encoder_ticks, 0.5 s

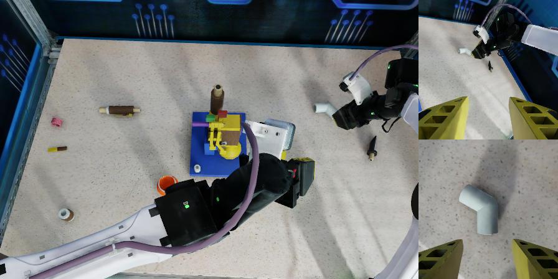R joints -9 123 93 -38 -21 -43, 496 -327 54, 39 31 -87, 62 -79 0, 50. L joints -64 89 80 -17 -15 -42, 249 -109 296, 61 -66 -44, -44 -74 50, 41. Camera 34 34 826, 43 1 -90, 4 -100 1
1944,3449,3109,1611,1808,1554,50,1321,3062,2954,1859,1877,1574,41

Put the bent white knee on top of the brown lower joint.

1963,3495,3119,1653,1815,1571,50,1321,3062,2954,1859,1877,1574,41
